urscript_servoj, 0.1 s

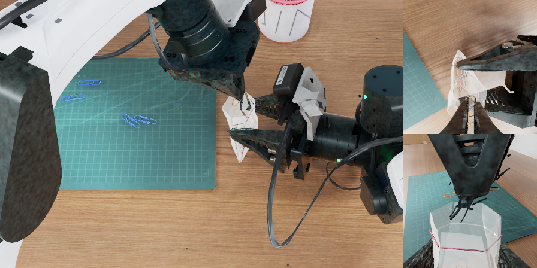R joints 13 123 40 63 -56 -15, 369 -16 70, 32 93 -19, 94 -33 -2, 48. L joints -27 123 109 -68 20 -7, 380 0 127, -4 -37 -93, -33 -87 36, 7. Camera -22 7 715, 50 5 -87, 4 -100 -3
servoj([0.2297, 2.1427, 0.7022, 1.1053, -0.9778, -0.2595]) # right
rq_move(125) # right
servoj([-0.4649, 2.1473, 1.9061, -1.1885, 0.3560, -0.1209]) # left
rq_move(236) # left

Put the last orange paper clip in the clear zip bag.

rq_move(138) # right
servoj([-0.4654, 2.1846, 1.8975, -1.1782, 0.3610, -0.1035]) # left
rq_move(247) # left
